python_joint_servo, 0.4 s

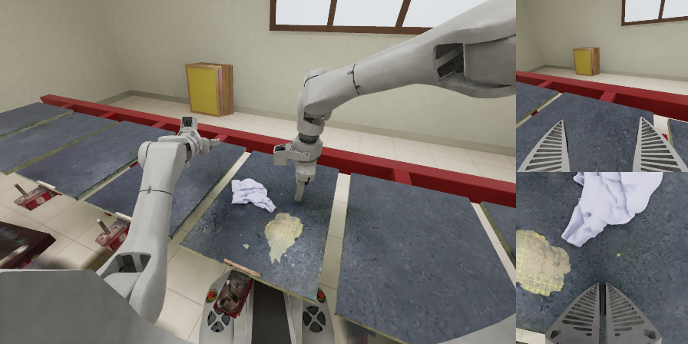R joints 16 -20 -124 -79 56 -50 43, 293 -111 21, 1 0 -100, 99 -14 1, 7. L joints 68 1 -1 -102 1 54 1, 513 259 126, 90 5 -43, 4 -100 -3, 119. Base. Camera -232 24 557, 78 1 -62, 0 -100 -1
right.servo_j([0.282, -0.351, -2.164, -1.384, 0.977, -0.877, 0.757])
right.gripper.move(0.007)
left.servo_j([1.187, 0.020, -0.016, -1.788, 0.017, 0.948, 0.011])
left.gripper.move(0.119)
base.move(0.000, 0.000, 0.000)

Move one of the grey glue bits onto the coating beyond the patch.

right.servo_j([0.292, -0.361, -2.167, -1.394, 0.978, -0.882, 0.767])
